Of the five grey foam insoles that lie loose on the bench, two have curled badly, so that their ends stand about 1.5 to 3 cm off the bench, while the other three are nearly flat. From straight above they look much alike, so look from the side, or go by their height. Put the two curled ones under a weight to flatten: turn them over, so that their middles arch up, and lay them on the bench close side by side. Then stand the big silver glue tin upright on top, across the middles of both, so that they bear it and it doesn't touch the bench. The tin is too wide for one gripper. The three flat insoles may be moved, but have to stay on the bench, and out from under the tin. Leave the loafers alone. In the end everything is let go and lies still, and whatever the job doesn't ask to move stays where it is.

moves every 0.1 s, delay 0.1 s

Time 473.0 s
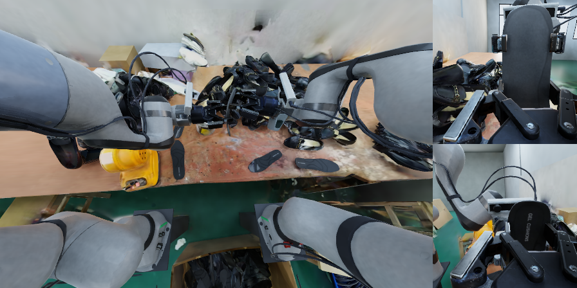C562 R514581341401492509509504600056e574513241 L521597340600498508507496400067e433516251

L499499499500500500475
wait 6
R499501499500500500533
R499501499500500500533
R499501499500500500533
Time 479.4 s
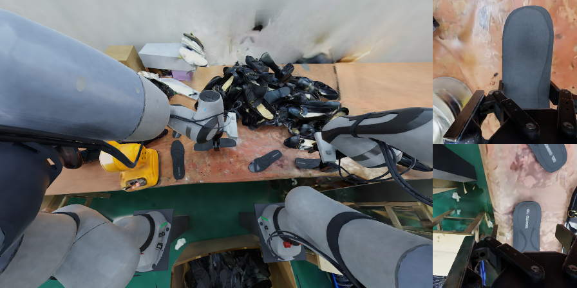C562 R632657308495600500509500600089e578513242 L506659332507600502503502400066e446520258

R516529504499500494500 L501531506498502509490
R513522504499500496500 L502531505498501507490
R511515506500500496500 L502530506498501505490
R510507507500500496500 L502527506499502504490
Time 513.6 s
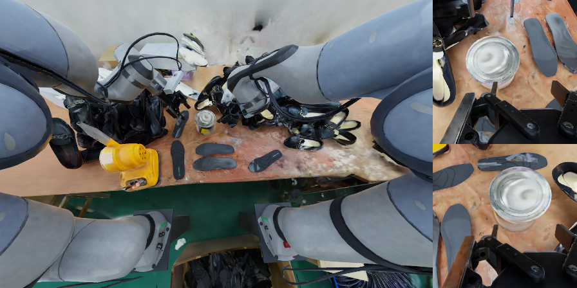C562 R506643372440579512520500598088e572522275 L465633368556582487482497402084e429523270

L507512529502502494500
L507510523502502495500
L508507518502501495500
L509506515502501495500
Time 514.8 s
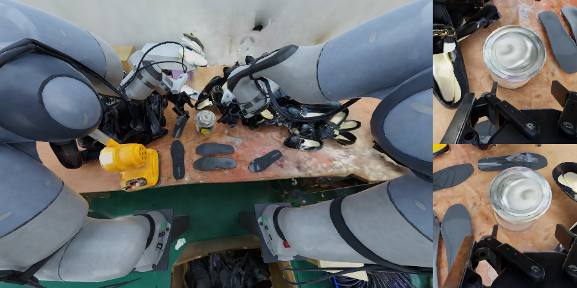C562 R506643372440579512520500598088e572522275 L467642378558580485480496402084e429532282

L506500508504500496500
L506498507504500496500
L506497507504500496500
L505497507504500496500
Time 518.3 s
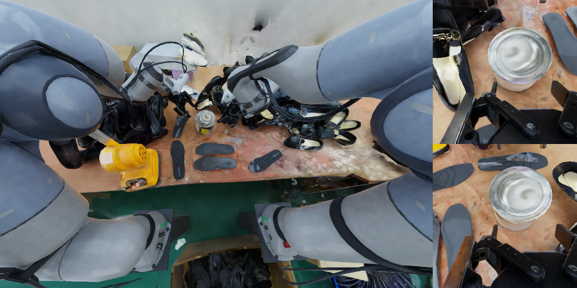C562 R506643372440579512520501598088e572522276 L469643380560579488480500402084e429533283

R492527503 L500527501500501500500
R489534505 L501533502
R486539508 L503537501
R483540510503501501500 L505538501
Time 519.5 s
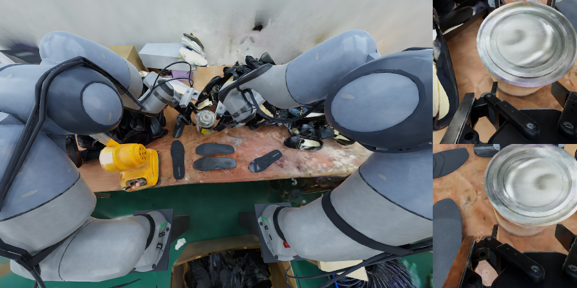C562 R499662372440580510519502598088e569531289 L474662379560579488479501402084e430540290

R473503512502502501500 L522503495
R469503512 L527503494
R465501511 L530500492
R462500510 L534498491
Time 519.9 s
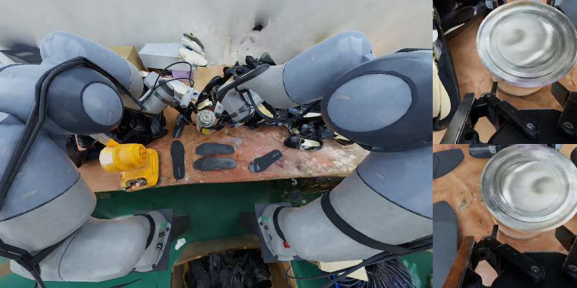C562 R499662374442580512522501598089e569532290 L474662379560579489480502402084e430539290

R460494508 L535492489
R458488508 L537486489
R458478508 L538475488497501499500
R458468507501499503500 L538465488497501499500
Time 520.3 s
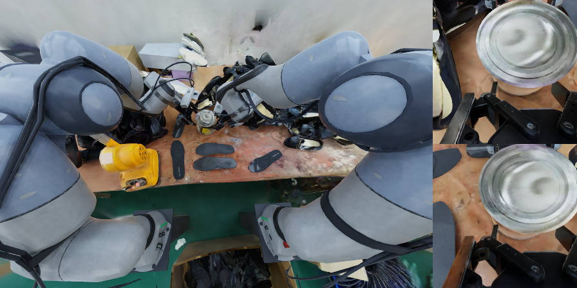C562 R499662375443581513522500598089e568531289 L474662380559580490481503402084e431539290

R458457506501499504500 L538455486496502499500
R457448504501499505500 L539447484496502498500
R459445498500499505500 L540446477495501498500
R460447491500498505500 L542448470494501498500
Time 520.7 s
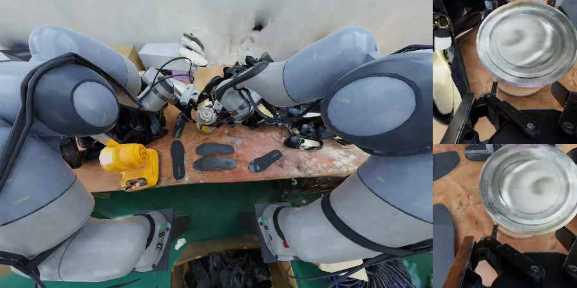C562 R499656377444581514522499598089e568529286 L474655382559581493481505402084e431536287

R463455480500497505500 L544457459493500498500
R465461471499496505500 L547465450493499498500
R465469475499496505500 L547473454493500498500
R468473470500495505500 L550477450493498497500
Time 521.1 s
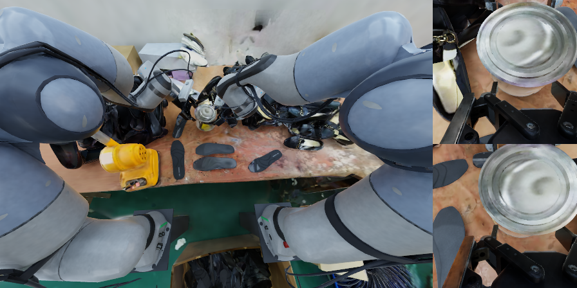C562 R500650372443582511520500598089e568525281 L475648377558581494483504402084e431531281

R470475467501494505500 L552480447494497497500
R468476474502495506500 L551481454494498496500
R469475470502494506500 L552480451495497496500
R470474467502493507500 L553479449495496496500
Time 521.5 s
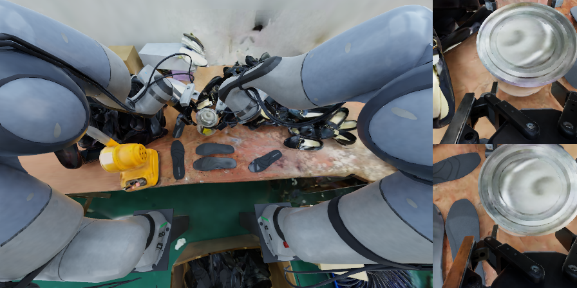C562 R503650363444583508517501599089e569522275 L478649367558582494486503401084e432526274

R471473462502492507500 L554478444496495495500
R468472469503494507500 L551477453496497495500
R468472467503494507500 L551477452496497495500
R467471465503493508500 L551476452496497495500
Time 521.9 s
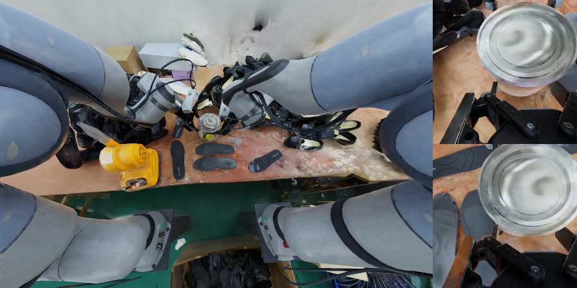C562 R506651355444583506513502599089e570520270 L481649358558582497490503401084e433522268

R469472461503492508500 L553477448496496495500
R471472457502492508500 L555477445497495495500
R467472466502493507500 L551477456497497495500
R467471465502493507500 L551476456497497495500
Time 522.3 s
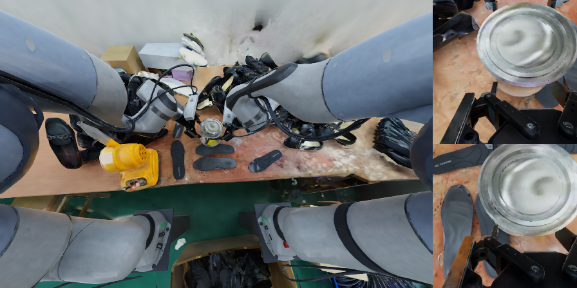C562 R510651345444583503508502600089e571517263 L485649347558582499496502400084e434519260

R466471464502493508500 L551476457498497495500
R468472459502492508500 L553476453498496495500
R470472455502492508500 L554476450498495495500
R470471453502492508500 L555475449498495495500
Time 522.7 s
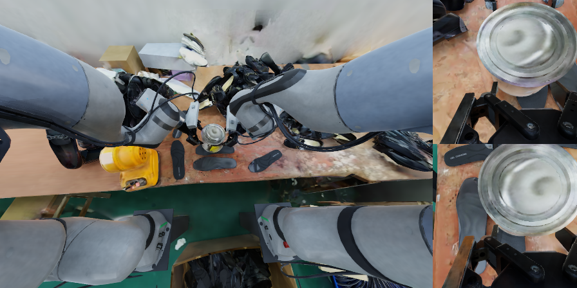C562 R514651335445583500502502600089e571515255 L488650335557582502501502400084e435516251

R468470456502492509500 L553474453498496494500
R467470459502493509500 L552473458498497494500
R464470467502494509500 L549474467498498494500
R462472474502495509500 L547475474498498494500
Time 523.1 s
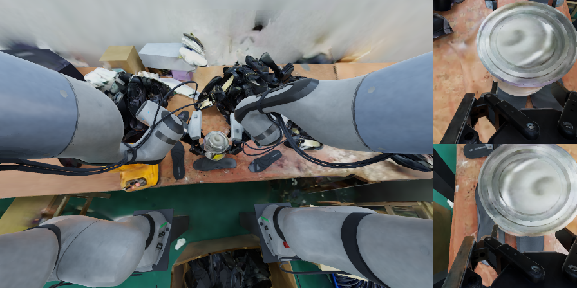C562 R517651325445583497498502600089e572514248 L491650324557582504505501400084e435514243

R459475482502495508500 L545477483498499494500
R458478488502496509500 L543480489498500494500
R457482492502496509500 L542483494498500494500
R457485495502497509500 L542486497498500493500
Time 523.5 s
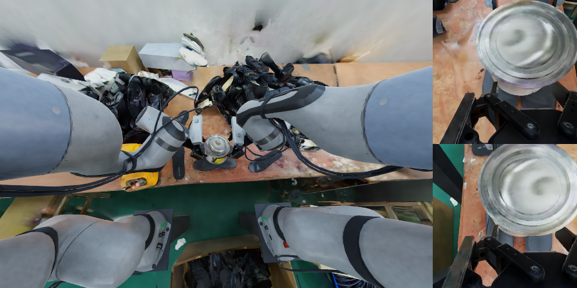C562 R517651322444583497497502600089e572513245 L492651321556582505507501400084e436514240

R457489496502497508500 L543489498499501493500
R457493496501497508500 L543492499499501493500
R458497497501497507500 L543495500499502493500
R458500498501497507500 L543497501498502494500
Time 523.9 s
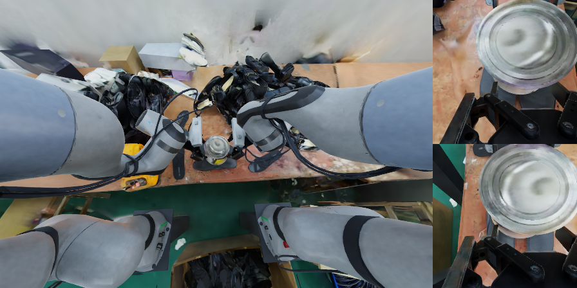C562 R517652322443582497497501600089e572513246 L492653320557582506508502400084e436514241

R458502499501498507500 L543498502498503494500
R459502500501498507500 L544499504499503493500
R462501502501497506500 L543497505499503493500
R464502502501497506500 L541498505498503493500
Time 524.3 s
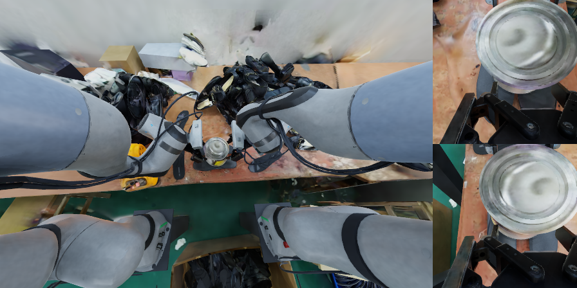C562 R517655321442582498496500600089e571514248 L491656319557582507508502400084e436514244

R468504501500498505500 L536499504498503494500
R473505501500498505500 L532501504498503494500
R477506501499498505500 L528501503497503494500
R481506501499498505500 L525502503497503494500
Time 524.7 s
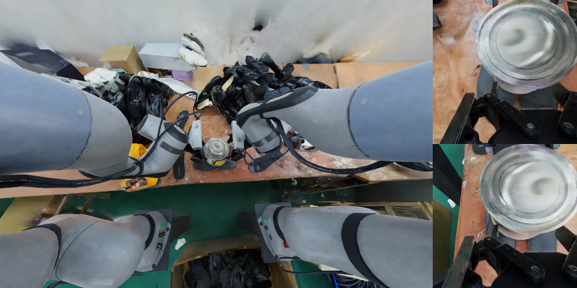C562 R517655321442581498496500600089e571514249 L491656320557582507508503400084e437514244

R483506501499498505500 L522502503497503494500
R484506501499498505500 L521501503497503494500
R487505502499498504500 L518501503497502495500
R489504504500499504500 L514499504497502495500
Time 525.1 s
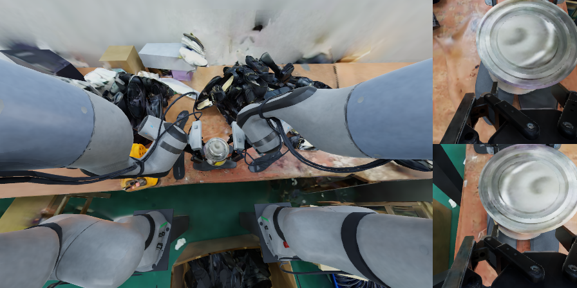C562 R517656320441581497495500600089e571514250 L492657319558581506507502400084e437515245

R491503505500499504500 L513498505498502495500
R492502506501499504500 L512497506498502495500
R493501506501499504500 L510497507499502496500
R493501507501499504500 L510496507499501496500
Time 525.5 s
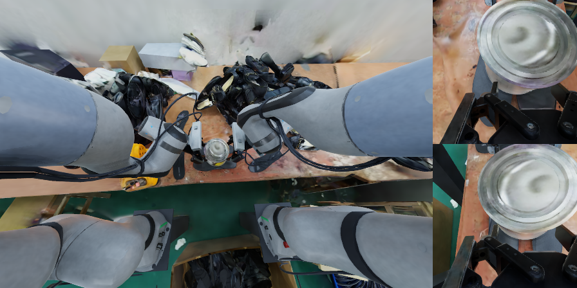C562 R517657320441580496495501600088e571514251 L492658318559581505507501400084e437515246

R493500507501499503500 L510496507499501496500
R493500508501500503500 L510495508499501496500
R493500508501500503500 L510495508499501496500
R493500508501500503500 L510495508499501496500
R493500508501500503500 L510495508499501496500
R493500508501500503500 L510495508499501496500
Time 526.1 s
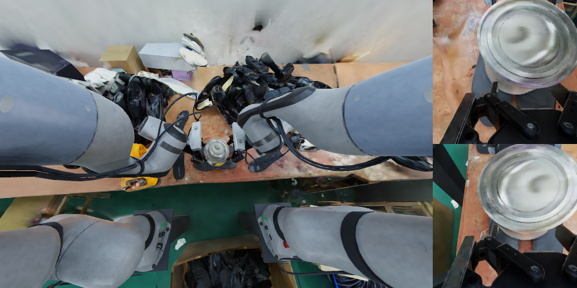C562 R517657320441580496495502600088e572514251 L492658318559580504507500400084e437515247

R493500508502499503500 L510496508499501497500
R492500507502499503500 L509496507
R492500505 L509496505
R491500503 L508496503
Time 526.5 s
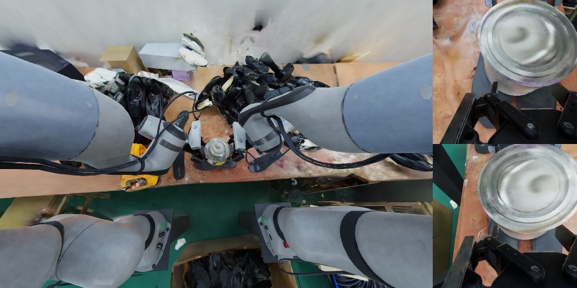C562 R517657321440580496495501600089e572514252 L492658320561579504507500400084e437515248

R491499502 L507496502
R491499502 L507497502
R491499502 L507497502
R491499502 L507497502
R491499502 L507497502
R491499501 L507497502
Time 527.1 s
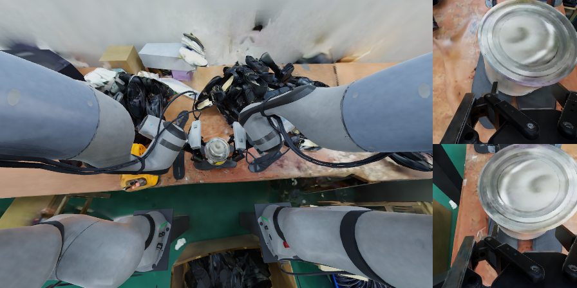C562 R517657321440580497495500600089e572514253 L492658320561579504507500400084e437515248

R491499501 L507497502
R491499501 L507497501
R491499501 L507497501
R491499501 L507496501
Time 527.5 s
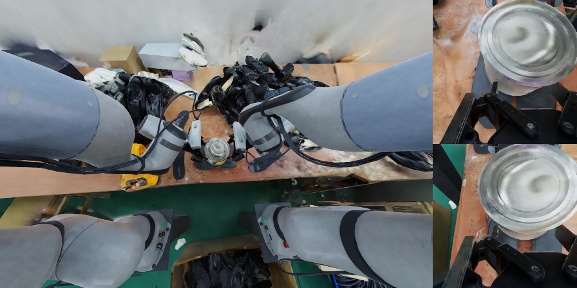C562 R517657322439579497495500600089e572514253 L492657320561579504507500400084e436515248

R493499501 L506496501
R495499500 L504496501
R499499501 L500497500
R503499501 L495497500
R510497501 L488495500
R517496501500500500500 L481494499
R522488501500500498500 L476487499501501503500
R527482501500500495500 L472481497501500505500
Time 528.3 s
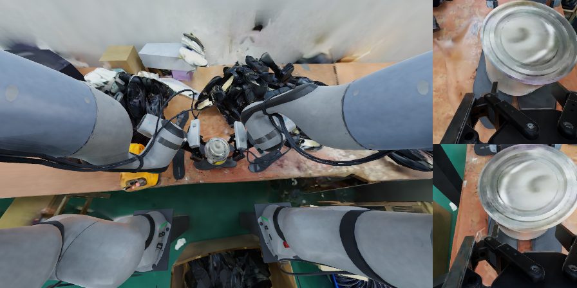C562 R519657322438578496494501600088e572514252 L490656322562579503505500400084e435515247

R528468500501499492500 L473467494500500507500
R527455499501500490500 L475456490500499509500
R524443497502501488500 L476448486500498511500
R523437495502502487500 L477444484500498512500
